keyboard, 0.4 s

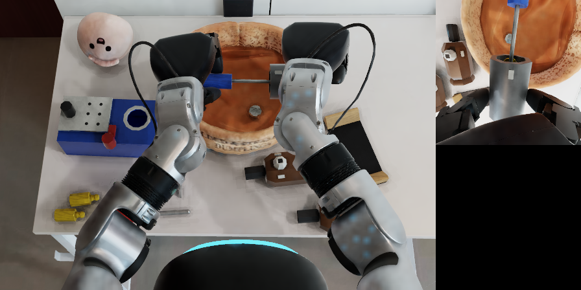R 103 729 424, 4 100 3, -6 -2 100, 47, tips -17 57 128, -18 113 126, -50 44 58. L -28 739 428, 33 93 13, 13 -18 97, 21, tips 8 70 122, 10 97 129, 46 41 54. Camera 849, -3 92 40, 100 3 0

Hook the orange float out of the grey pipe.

R> x47 L> a24 f1 x15
